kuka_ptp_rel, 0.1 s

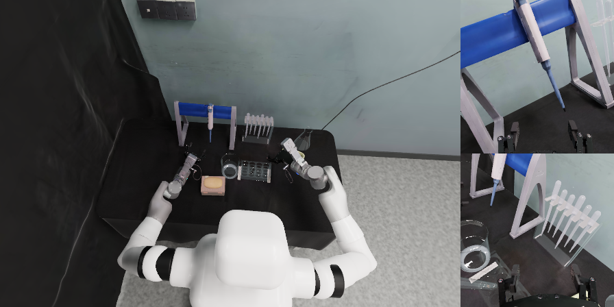R joints 25 46 -25 -104 32 35 21, 545 -138 211, 70 58 -42, 69 -69 20, 70. L joints -11 33 24 -80 -15 -8 2, 586 236 101, 96 -27 -7, -28 -91 -30, 70. Camera -88 35 1207, 51 2 -86, 9 -100 2

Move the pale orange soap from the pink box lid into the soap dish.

R: PTP_REL {A1 2.06, A2 -0.53, A3 -1.04, A4 -0.69, A5 0.44, A6 2.77, A7 1.23}
